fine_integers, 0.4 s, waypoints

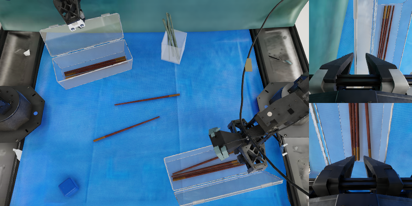R -158 -265 49, -17 4 -98, 97 20 -16, 15. L 279 236 166, 13 -15 -98, -94 -32 -8, 26. Camera -316 4 798, 42 -2 -91, -2 -100 1
-15754,-26537,4860,-18898,-23034,1189,1473,27903,23599,16603,25030,-18019,2998,2569

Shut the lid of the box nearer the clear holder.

-16617,-25244,14815,-18808,-23161,760,4406,23028,22097,16642,25786,-18910,4283,2406
